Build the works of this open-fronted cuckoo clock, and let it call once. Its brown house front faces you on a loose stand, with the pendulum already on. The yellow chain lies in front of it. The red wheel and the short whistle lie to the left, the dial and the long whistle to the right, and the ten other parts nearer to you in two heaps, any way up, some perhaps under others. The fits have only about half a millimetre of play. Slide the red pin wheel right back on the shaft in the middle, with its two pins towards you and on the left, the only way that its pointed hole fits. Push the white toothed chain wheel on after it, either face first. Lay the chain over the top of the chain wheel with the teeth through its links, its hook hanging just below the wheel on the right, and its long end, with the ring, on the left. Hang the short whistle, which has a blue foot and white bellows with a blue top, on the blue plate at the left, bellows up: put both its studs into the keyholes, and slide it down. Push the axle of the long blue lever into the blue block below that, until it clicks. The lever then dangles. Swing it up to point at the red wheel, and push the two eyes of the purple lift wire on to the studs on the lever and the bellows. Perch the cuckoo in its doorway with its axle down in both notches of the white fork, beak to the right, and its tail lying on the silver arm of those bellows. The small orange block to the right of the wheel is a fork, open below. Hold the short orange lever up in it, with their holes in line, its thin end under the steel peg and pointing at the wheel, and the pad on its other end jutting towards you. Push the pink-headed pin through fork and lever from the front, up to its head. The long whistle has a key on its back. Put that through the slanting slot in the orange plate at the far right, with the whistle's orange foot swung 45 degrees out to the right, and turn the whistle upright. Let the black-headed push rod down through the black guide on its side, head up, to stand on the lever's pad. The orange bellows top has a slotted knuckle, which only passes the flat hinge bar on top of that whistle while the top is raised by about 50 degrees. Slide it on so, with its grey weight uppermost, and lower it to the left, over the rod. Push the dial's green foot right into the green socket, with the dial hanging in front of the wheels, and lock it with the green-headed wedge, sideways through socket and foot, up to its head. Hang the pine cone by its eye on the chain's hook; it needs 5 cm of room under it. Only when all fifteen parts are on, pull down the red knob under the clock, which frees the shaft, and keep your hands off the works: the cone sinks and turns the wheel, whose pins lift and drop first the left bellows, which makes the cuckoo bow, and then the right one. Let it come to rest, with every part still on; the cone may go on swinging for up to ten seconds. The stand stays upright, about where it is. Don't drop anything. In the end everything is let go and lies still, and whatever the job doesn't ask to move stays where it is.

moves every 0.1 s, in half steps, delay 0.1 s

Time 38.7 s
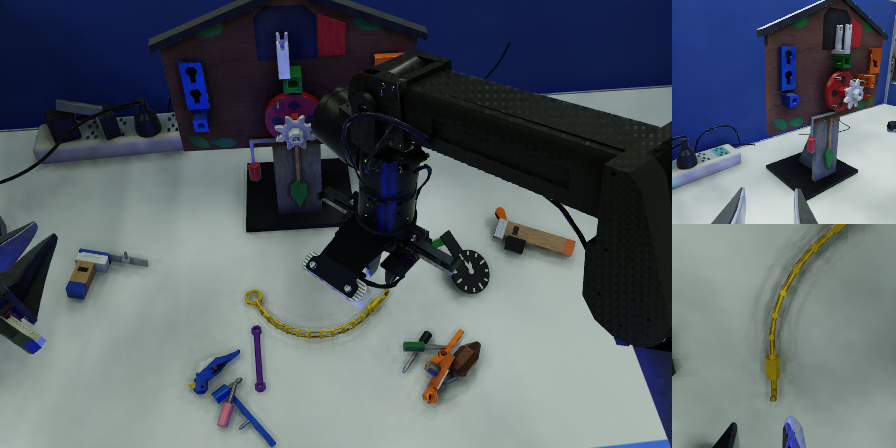C548 R514639356500600498423501564021 L434607343555486583583500445023

R494542501
R494540501
R494532503
R494526503
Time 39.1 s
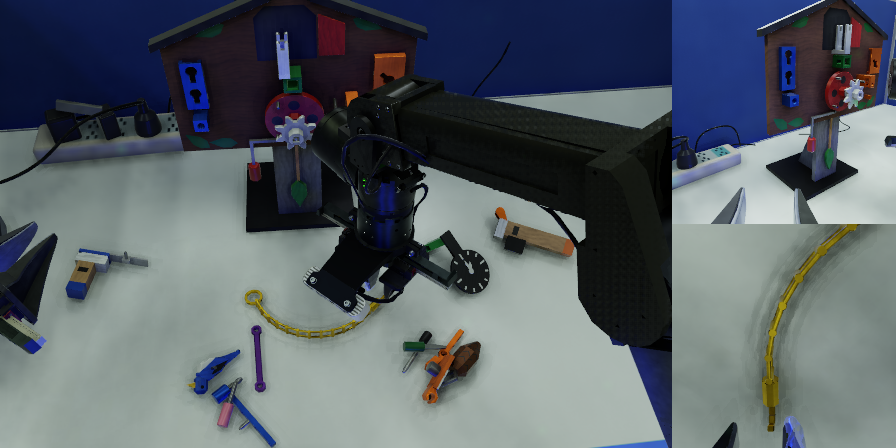C548 R513645356500600498423501564021 L434607343555486583583500445023

R496524502
R496522500
R496516500
R496516500
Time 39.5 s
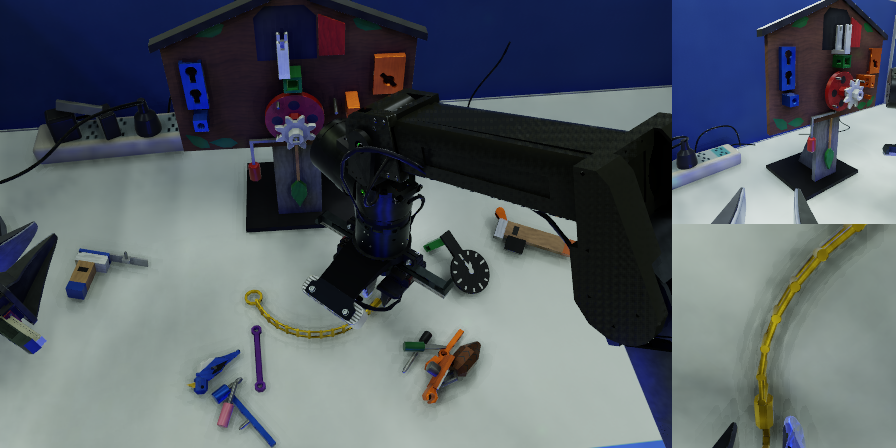C548 R513649356500600498423501564021 L434607343555486583583500445023

R498518502
R498516500
R500512500
R498508502
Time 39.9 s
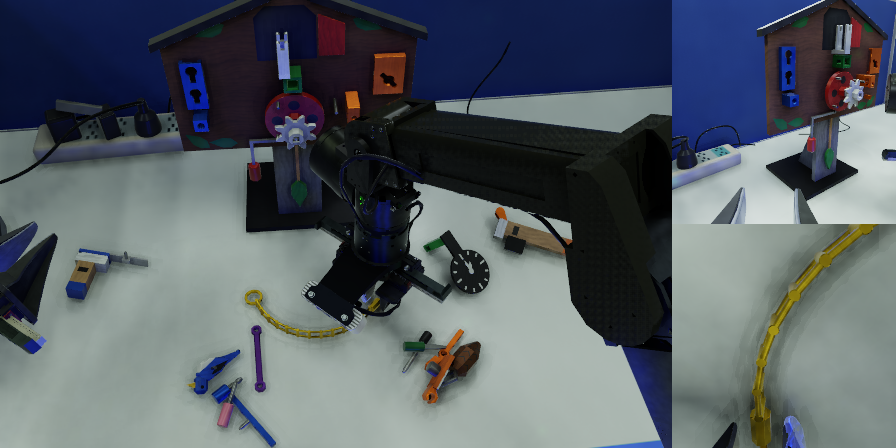C548 R513650356500600498423501564021 L434607343555486583583500445023

R498508502
R498506500
R498504502
R500504502
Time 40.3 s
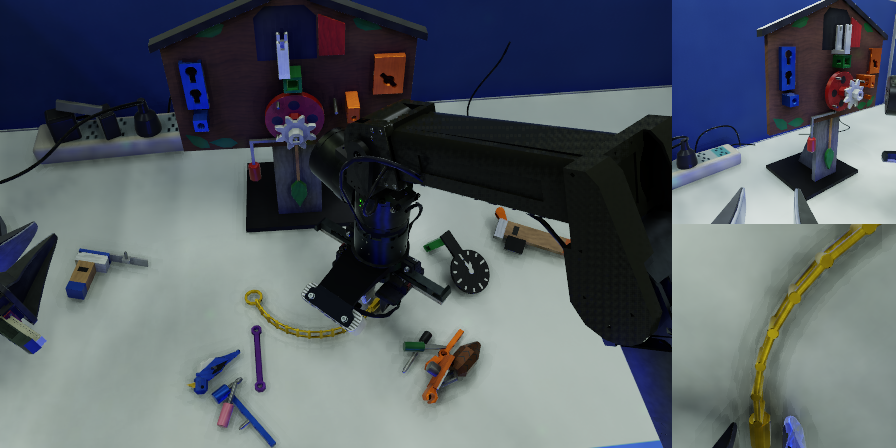C548 R513651356500600498423501564021 L434607343555486583583500445023

hold
hold
hold
R500502498500500500480
R500502498500500500480
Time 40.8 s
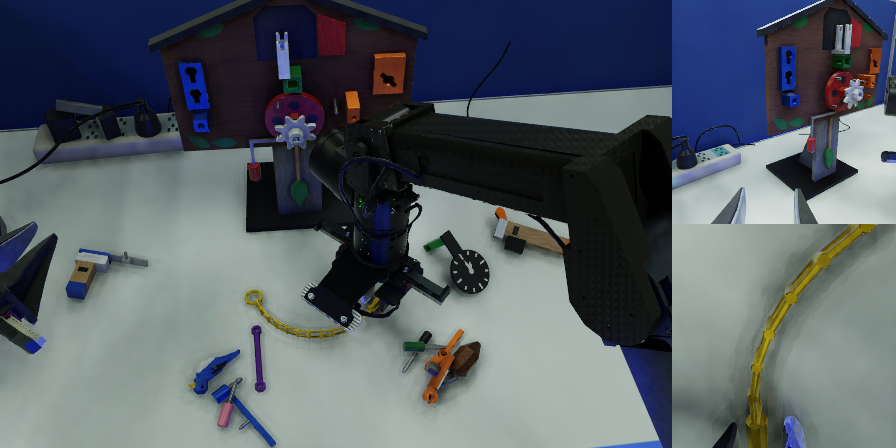C548 R513652356500600498423501564008 L434607343555486583583500445023

R500500500500500500493
R500500500500500500494
R500500500500500500494
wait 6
R500498500
R500494500
R500486500
R500478500
R496466500504500502494
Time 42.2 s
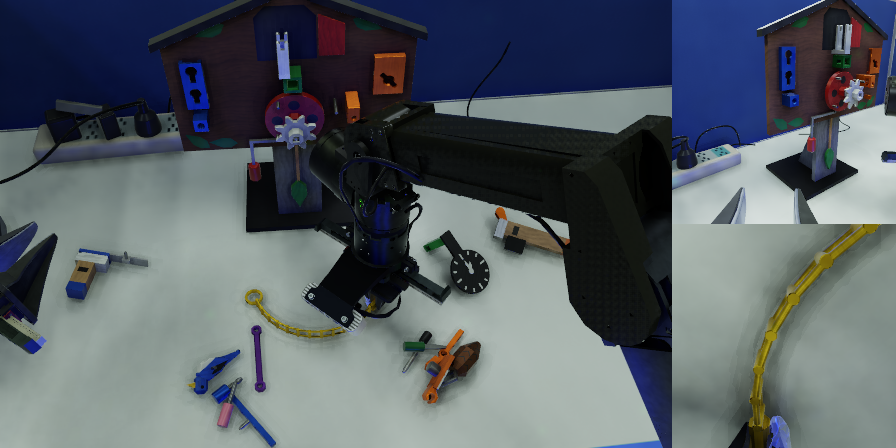C548 R513650357501600498423502564008 L434607343555486583583500445023

R492456497506500503494
R482438494512502503494
R479430494518502504494
R471420493523504506494
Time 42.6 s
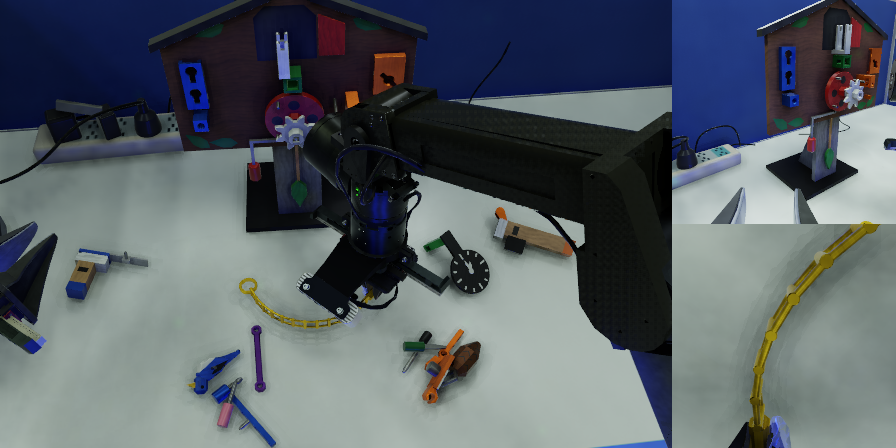C548 R510642356500600505423497564008 L434607343555486583583500445023

R469416493527506507494
R463414490533506509494
R457414490537508512494
R448416499545506517494
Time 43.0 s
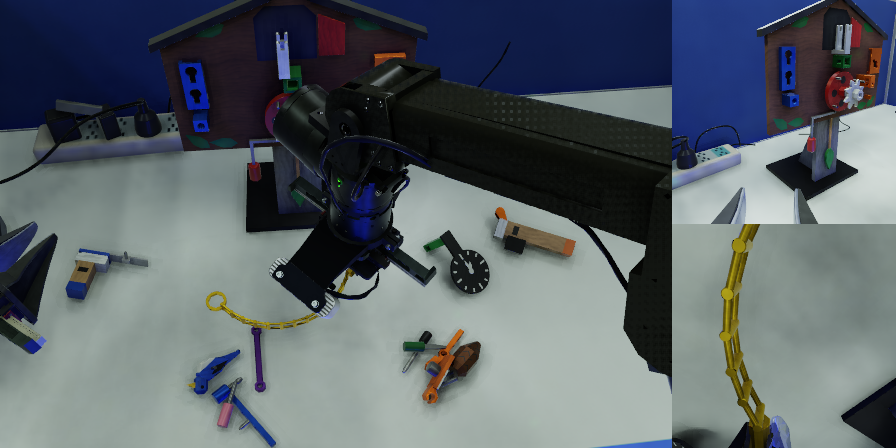C548 R504627353496597524425481563008 L434607343555486583583500445023

R445420508548506519494
R441424524552504521494
R438424534556502522494
R435424544560502522494
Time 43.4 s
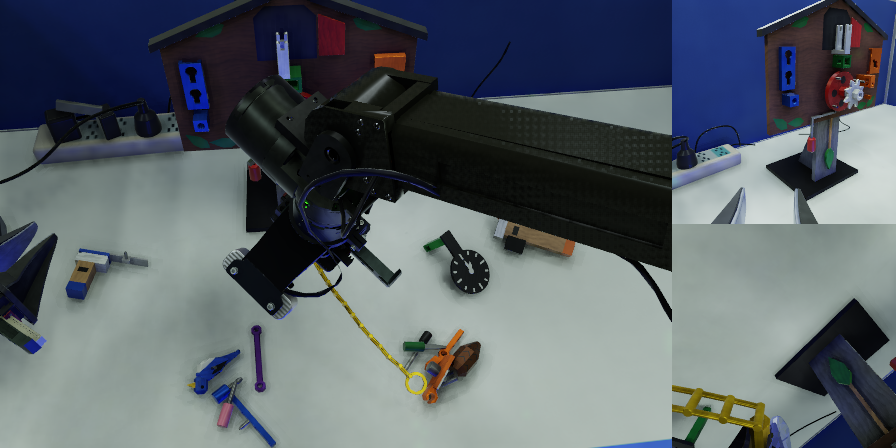C548 R493616354486584552429455554008 L434607343555486583583500445023

R434422552562500524494
R438420554566502525494
R446414555568504525494
R463406547568510525494
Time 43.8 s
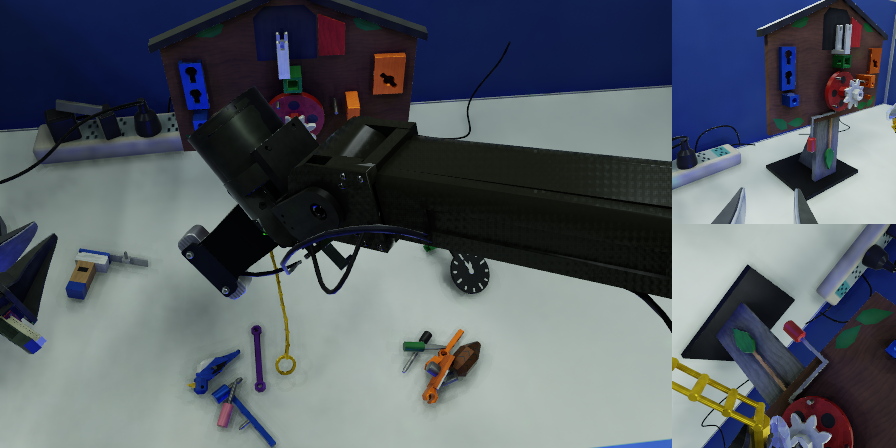C548 R482607361477557579435431532008 L434607343555486583583500445023

R478402538568514525494
R495410528560518524494
R508414521552520525494
R516430518540520524494
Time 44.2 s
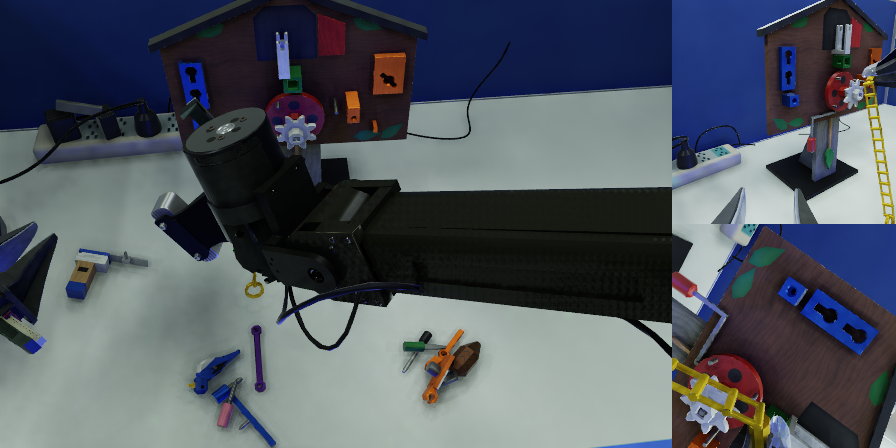C548 R479595367480522595446416508008 L434607343555486583583500445023

R518442518532520521494
R516454518524516517494
R516464522521512514494
R512470525515508512494
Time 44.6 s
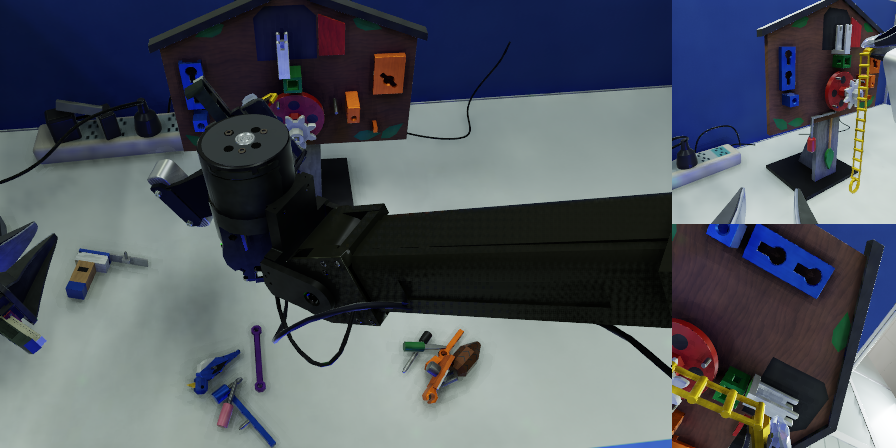C548 R481589369487506599454411499008 L434607343555486583583500445023

R509476531509506509494
R505480529505504507494
R501482526505502507494
R500486520
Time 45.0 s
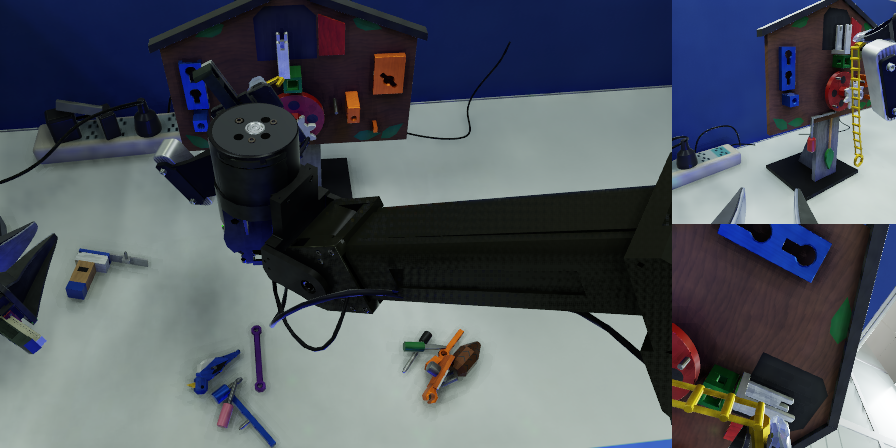C548 R482588375491503600456410498008 L434607343555486583583500445023

R497486514
R495484508
R497484506
R498486504
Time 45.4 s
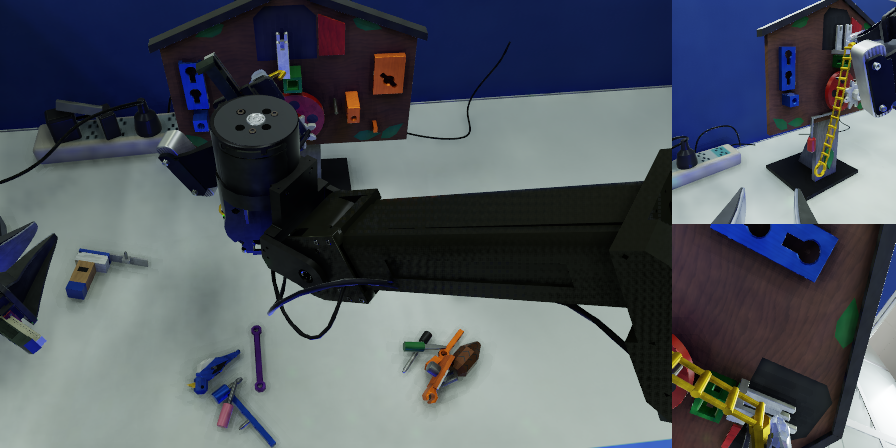C548 R482588377491502600456410498008 L434607343555486583583500445023

R498486502
R500486502
R500486502
R500488502
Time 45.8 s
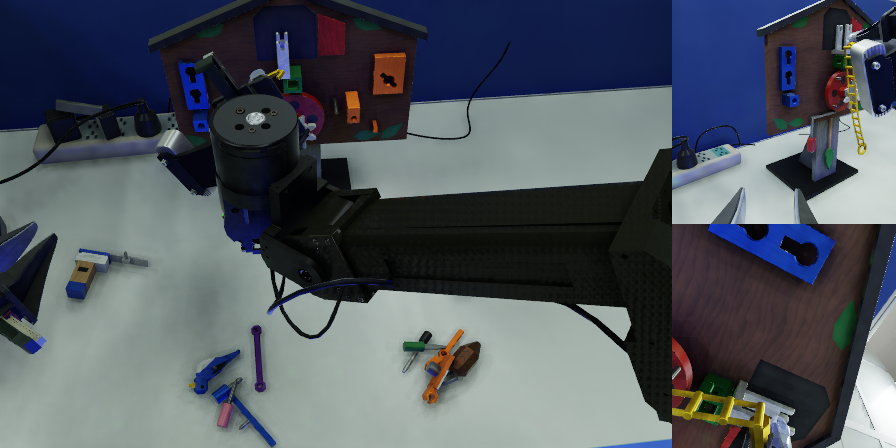C548 R482588377491502600456410498008 L434607343555486583583500445023

R498490500
R498492500
R500496500
hold
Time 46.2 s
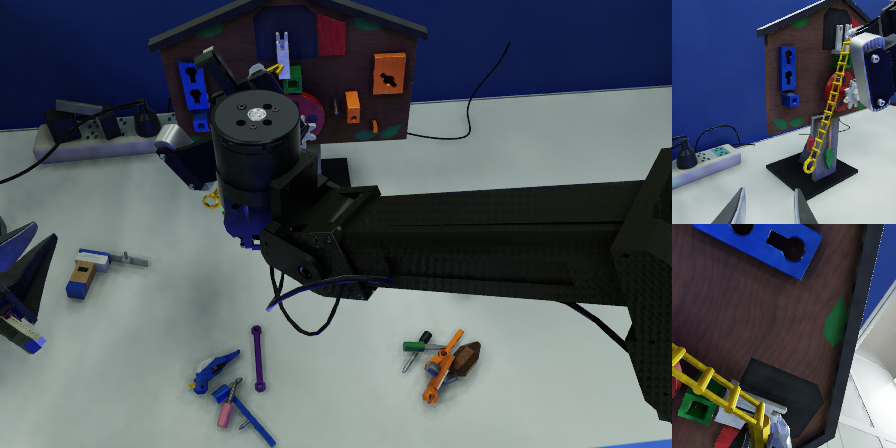C548 R482587377490501599458410497008 L434607343555486583583500445023

hold
hold
hold
hold
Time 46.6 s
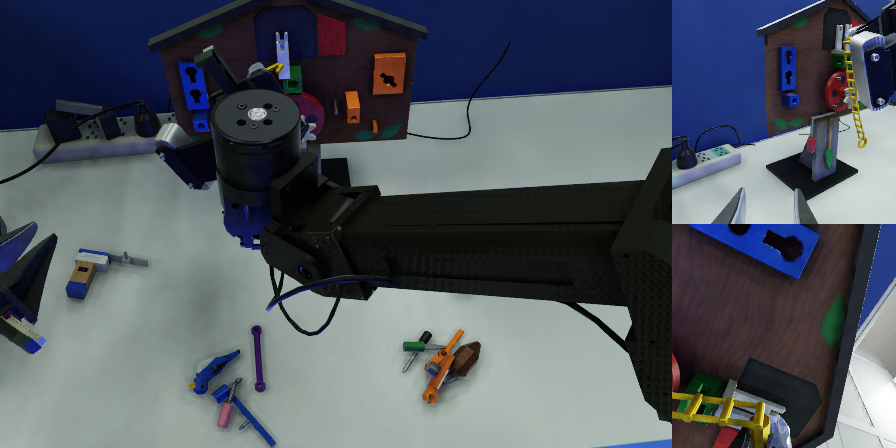C548 R482587377490501599458409496008 L434607343555486583583500445023

hold
hold
hold
hold
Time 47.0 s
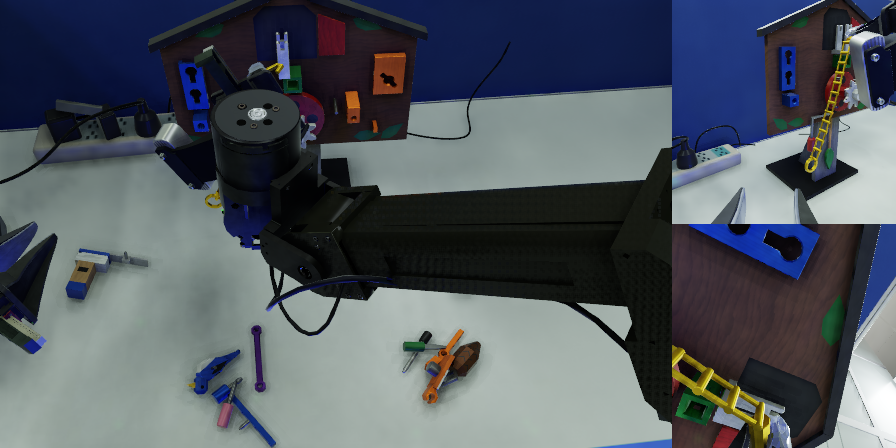C548 R482587377490501599458409496008 L434607343555486583583500445023

hold
hold
R500500502
R500498504
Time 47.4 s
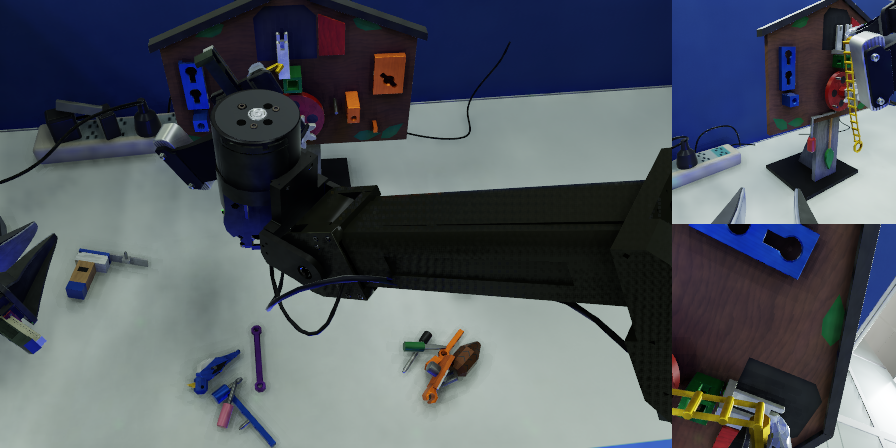C548 R482587377490501599458409496008 L434607343555486583583500445023

R499498508
R499498514
R498500516
R500502516
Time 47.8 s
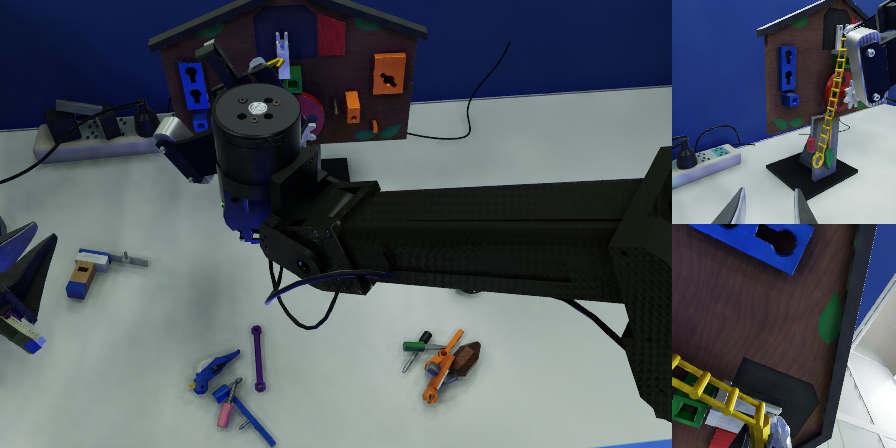C548 R482586379491500600458409496008 L434607343555486583583500445023

R505502511
R509502509
R512502505
R516498502
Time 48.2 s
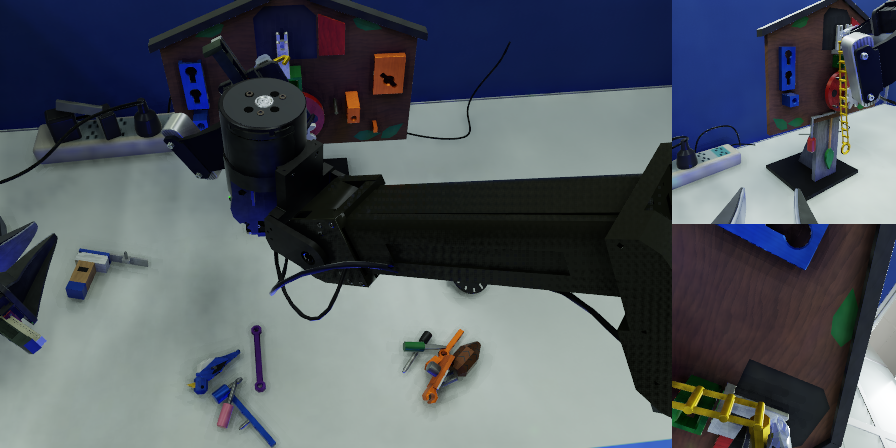C548 R484588381491501600457410497008 L434607343555486583583500445023

R518492500502498504493
R520490502501498508493
R520494502501500512493
R520494502500500516493
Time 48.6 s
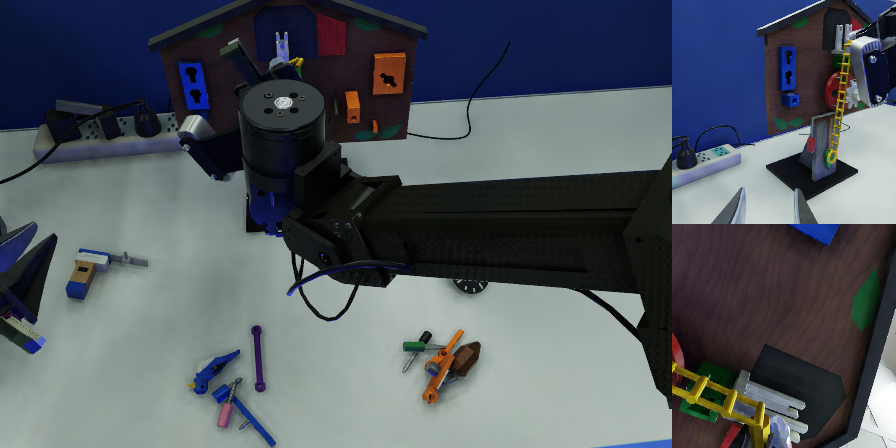C548 R487588381491501600459409498008 L434607343555486583583500445023

R520496500500498522493
R524498502499498526493
R528500503499498534493
R532504503498498538493
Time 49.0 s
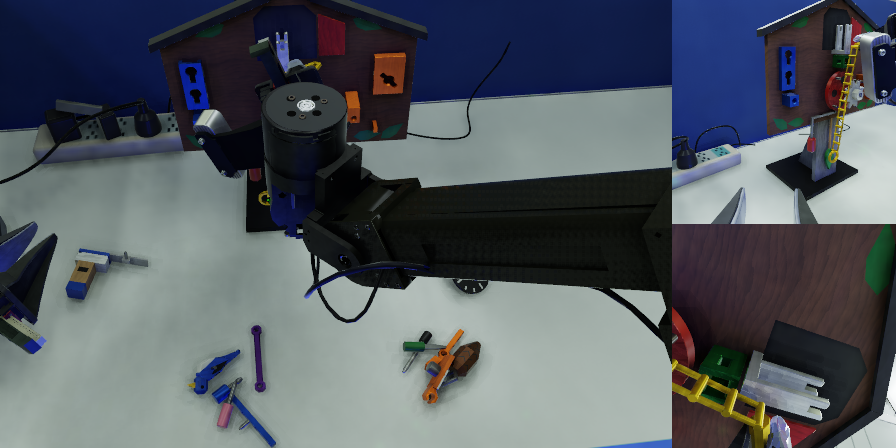C548 R492589381491502600472404499008 L434607343555486583583500445023

R532508503498498540493
R530510503498498542493
R528512503498498544493
R526514503500498544493
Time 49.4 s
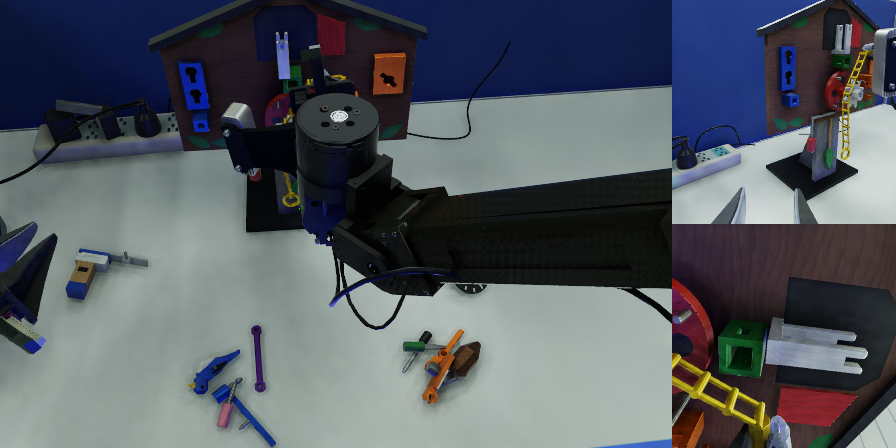C548 R498592382490502599495400501008 L434607343555486583583500445023

R524518502500500544493
R524518502497500546493
R520522502497500548493
R520526504497500548493
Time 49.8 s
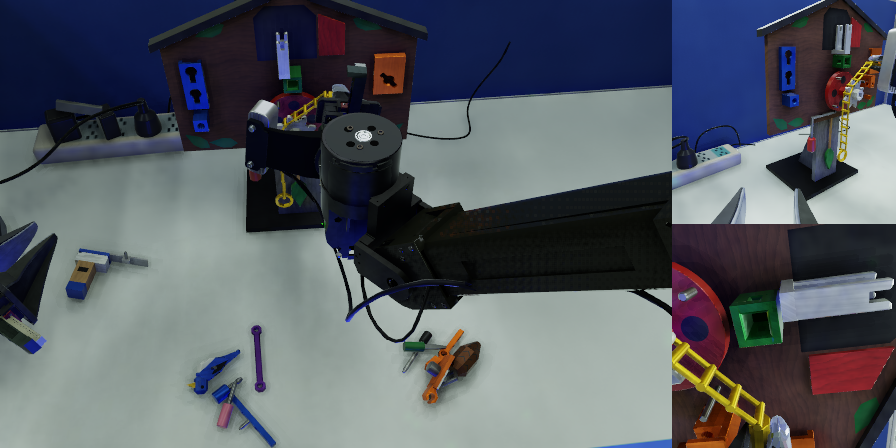C548 R502597382489502599521402504008 L434607343555486583583500445023

R514526503499500548493
R514532503497502548493
R510534503497502550493
R508536505495502552493
